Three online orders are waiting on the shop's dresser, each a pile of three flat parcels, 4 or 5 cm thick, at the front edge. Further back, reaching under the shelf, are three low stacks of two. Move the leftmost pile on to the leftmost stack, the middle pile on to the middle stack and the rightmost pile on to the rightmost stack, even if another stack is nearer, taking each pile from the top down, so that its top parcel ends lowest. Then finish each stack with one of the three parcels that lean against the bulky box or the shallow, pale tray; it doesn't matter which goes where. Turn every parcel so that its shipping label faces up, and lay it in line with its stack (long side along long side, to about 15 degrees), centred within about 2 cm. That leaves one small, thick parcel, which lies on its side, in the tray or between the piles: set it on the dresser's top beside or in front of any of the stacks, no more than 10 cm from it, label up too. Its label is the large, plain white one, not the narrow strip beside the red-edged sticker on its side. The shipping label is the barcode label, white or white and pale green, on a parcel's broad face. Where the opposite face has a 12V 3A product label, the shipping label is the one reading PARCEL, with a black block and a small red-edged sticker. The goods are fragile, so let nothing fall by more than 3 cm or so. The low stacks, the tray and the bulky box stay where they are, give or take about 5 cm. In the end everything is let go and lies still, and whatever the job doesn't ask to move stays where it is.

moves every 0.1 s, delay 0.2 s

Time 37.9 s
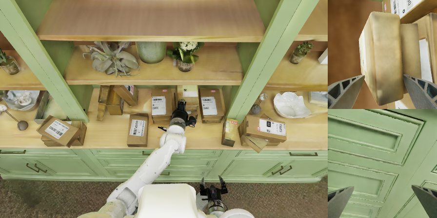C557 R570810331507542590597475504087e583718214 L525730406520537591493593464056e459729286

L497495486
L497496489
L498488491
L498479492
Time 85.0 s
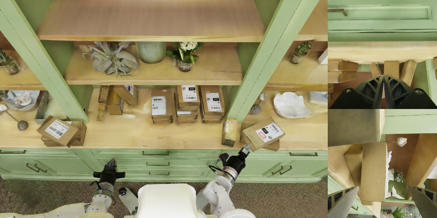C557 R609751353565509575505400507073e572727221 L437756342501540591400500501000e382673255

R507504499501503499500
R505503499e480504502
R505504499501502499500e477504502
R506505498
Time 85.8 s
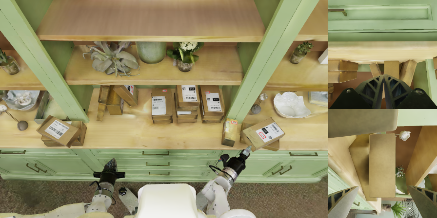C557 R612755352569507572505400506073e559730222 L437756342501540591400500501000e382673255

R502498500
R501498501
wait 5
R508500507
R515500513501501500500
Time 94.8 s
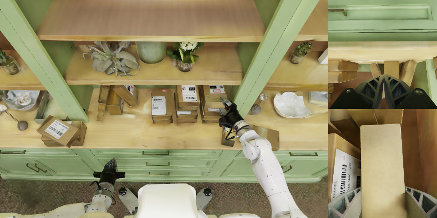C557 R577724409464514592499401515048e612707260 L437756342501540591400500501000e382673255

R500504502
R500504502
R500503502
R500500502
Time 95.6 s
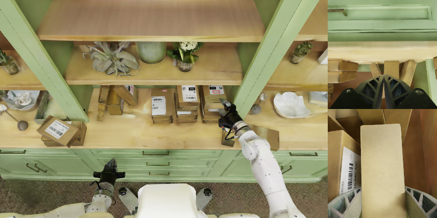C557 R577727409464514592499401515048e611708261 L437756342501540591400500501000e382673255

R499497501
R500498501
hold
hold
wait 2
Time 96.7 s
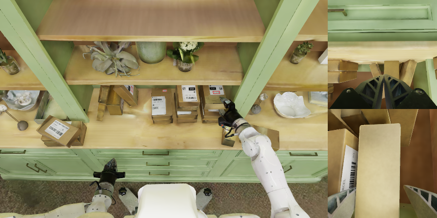C557 R576729410466528590492404527066e613705263 L437756342501540591400500501000e382673255

R505497486
R508503480
R509505478
R509503480
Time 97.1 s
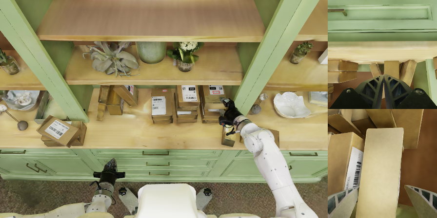C557 R578728405466535587487406533067e616700261 L437756342501540591400500501000e382673255

R508504483
R506505486
R503505491
R503496493
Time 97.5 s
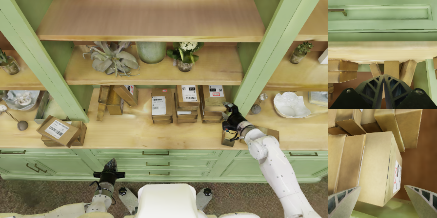C557 R580728400466535587487406533067e618696256 L437756342501540591400500501000e382673255

R503487493
R503490495
R501499497
R501504498
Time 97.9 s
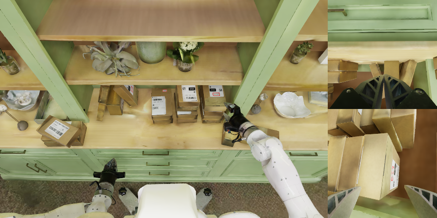C557 R581723398466535587487406532067e620694254 L437756342501540591400500501000e382673255

R501504499
R501504499
R501503499
R501502499
hold
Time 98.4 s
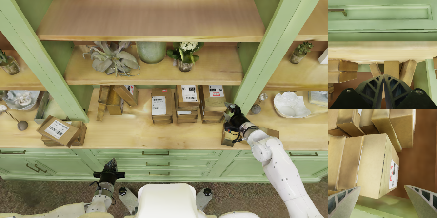C557 R581724397467536587487407533067e620693253 L437756342501540591400500501000e382673255

hold
hold
hold
R499503490500505507520
R498507481499510513520
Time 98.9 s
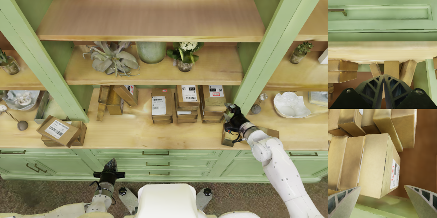C557 R581725397467536587487407534067e619694252 L437756342501540591400500501000e382673255

R496513474498511515512
R496511474499512516500
R497510474499512516500
R497510474499511516500
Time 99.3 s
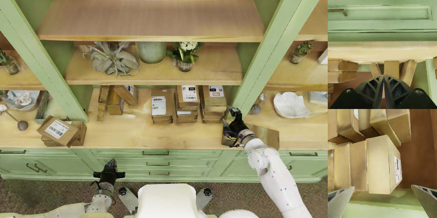C557 R581728389475531592511407535086e616699243 L437756342501540591400500501000e382673255

R498510475500511516500
R498511475501511516500
R499512475501511516500e479510470
R500513475501511517500e479508471
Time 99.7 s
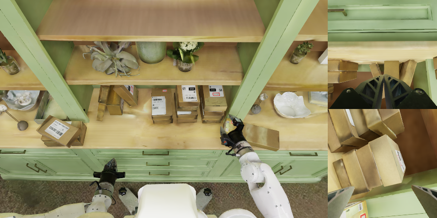C557 R580732379483526595537412531086e608706230 L437756342501540591400500501000e382673255

R499515475502511517500
R499516476502511517500
R499516477502510517500
R500515477503510517500
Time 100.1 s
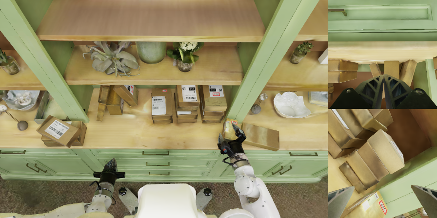C557 R581737370493521598561423520086e598710219 L437756342501540591400500501000e382673255

R501517478503510517500
R501518479503510517500
R502519482504510517500
R502519484505510517500e478504490
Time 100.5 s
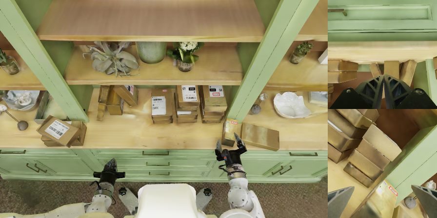C557 R582742362503515599579439507086e586713211 L437756342501540591400500501000e382673255

R503520489505509517500e481506495
R502521492505508516500
R503520496506509516500
R503519499507508517500
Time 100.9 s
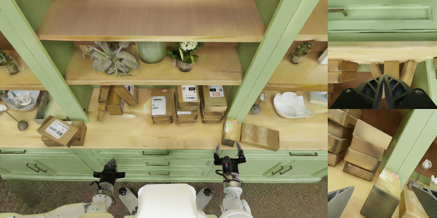C557 R583749357513509599591460492086e577716208 L437756342501540591400500501000e382673255

R503518503507507516500
R503516505506506513500
R501512506505505511500
R501510505504504508500
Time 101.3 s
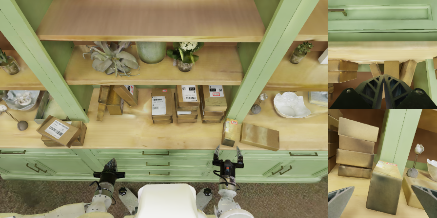C557 R585756357521504598596482480086e569720210 L437756342501540591400500501000e382673255

R501507505503503506500
R501506504503502505500
R500505504503502505500
R500506504502502505500
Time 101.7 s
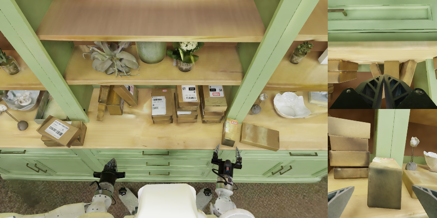C557 R586759359526501597596492475086e566724214 L437756342501540591400500501000e382673255

R500505504503502505500
R500504504503501504500
R498503502
R498500501
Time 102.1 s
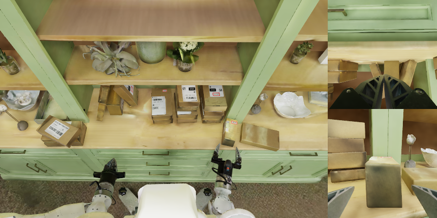C557 R586762360528500596596499472086e564725216 L437756342501540591400500501000e382673255

hold
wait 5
R504497509500499500500
R508494517500498500500
R510491519500497500500
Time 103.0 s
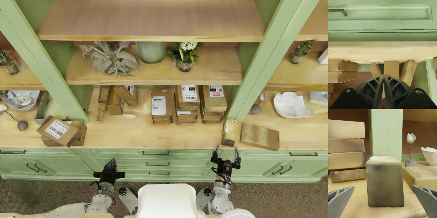C557 R586762361527500596596501473086e565726217 L437756342501540591400500501000e382673255

R509492517
R507495515
R505498514
R504500511
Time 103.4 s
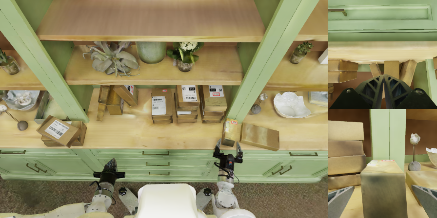C557 R589759369525500597597501475086e568728222 L437756342501540591400500501000e382673255

R503499507
R503499505
R503500505
R503500506
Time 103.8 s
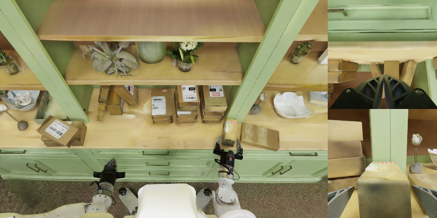C557 R589759371525500597597501475086e568729224 L437756342501540591400500501000e382673255

R503500507
R503500507
R503500505
R503500502
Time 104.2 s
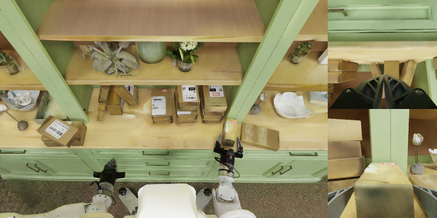C557 R590759374525500597597501475086e569730226 L437756342501540591400500501000e382673255

R502501501
hold
hold
hold
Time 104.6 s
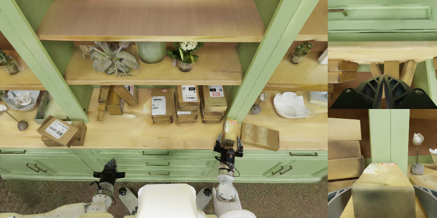C557 R590759375525500597597501475086e569730227 L437756342501540591400500501000e382673255

R501500500500499500460
R501500500500499500460
R501500499500500499460
R501500499500500500460
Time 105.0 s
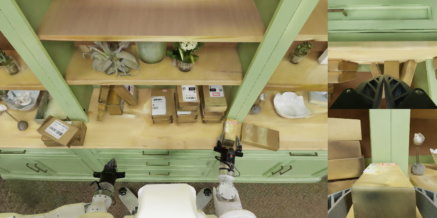C557 R591759375524500597597501476064e569730227 L437756342501540591400500501000e382673255

R500500500500500500460
R500500500500500500460
hold
hold
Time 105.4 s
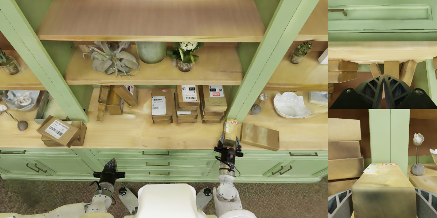C557 R591759375524500597597501476064e569730226 L437756342501540591400500501000e382673255

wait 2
R501491496500500502490
R502482493500500504490
R502478489502500507490
R502479486504500509490
R501482484504500513490
R499479484504500517490
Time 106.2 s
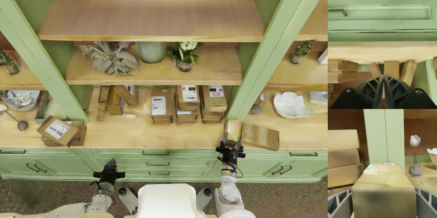C557 R592753370524501597597510476064e569727221 L437756342501540591400500501000e382673255

R496480489504499518490
R494482493505498517490
R491486497505498517490
R489488500504498518490
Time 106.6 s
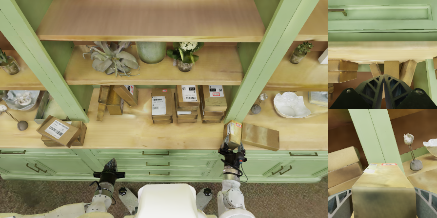C557 R590747365522502597591536478064e567725216 L437756342501540591400500501000e382673255

R486490503504497518490
R485491504504497517490
R485494503504497518490e499500500
R484494503504497518490e500500500
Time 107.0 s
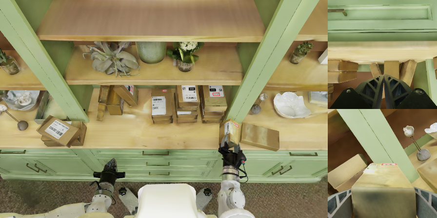C557 R585745366518504598579559483064e566724214 L437756342501540591400500501000e382673255

R482497501503496517490
R482498500502496518490
R484500499501497519490
R484500499501497518490
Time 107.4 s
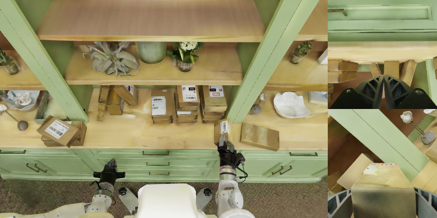C557 R579745366513505599561578488064e564724214 L437756342501540591400500501000e382673255

R485502500500497518490
R486504501499497518490
R489505503498498518490
R491505504498499518490
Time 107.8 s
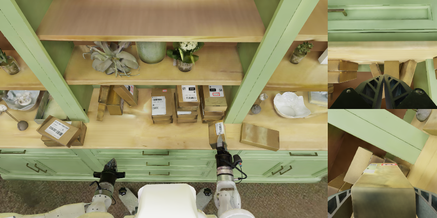C557 R573748365507509599539592489064e561724214 L437756342501540591400500501000e382673255

R491506507497499518490
R491509508496500518490
R494508509496500515490
R495506509497500512490
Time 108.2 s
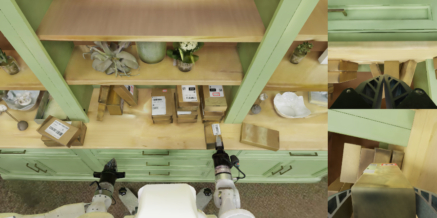C557 R569753367502517599513598483064e559726215 L437756342501540591400500501000e382673255

R498504508498501509490
R498502506499500506490
R499501504
R500502503
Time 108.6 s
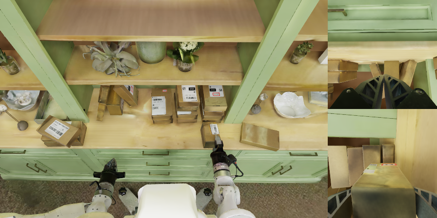C557 R567756369500521598500598479064e557728218 L437756342501540591400500501000e382673255

R500503503
R499502503
R499502503
R499502503
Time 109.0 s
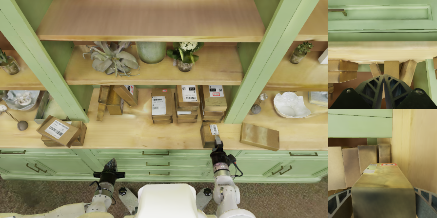C557 R568758370500521598500598479064e557728219 L437756342501540591400500501000e382673255

R498502502
R498501501
hold
hold
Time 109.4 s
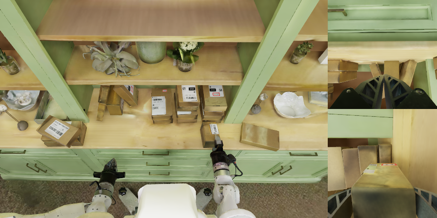C557 R568758371500520598500598480064e557729220 L437756342501540591400500501000e382673255

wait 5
R500502501495500499522
R500503502491500499522
R500502502489500500518
R501493505491501500500
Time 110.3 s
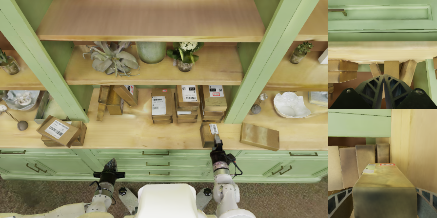C557 R567762370500529596501596471082e557729221 L437756342501540591400500501000e382673255

R502493495496501500500
R502492485
R502497478
R502497477
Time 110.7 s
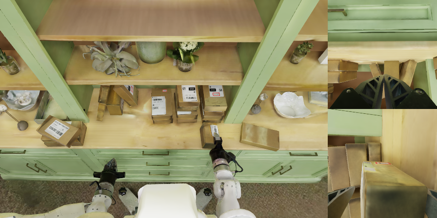C557 R567761367500536593500593464084e557728219 L437756342501540591400500501000e382673255

R502497486
R503497488
R503495488
R503496487
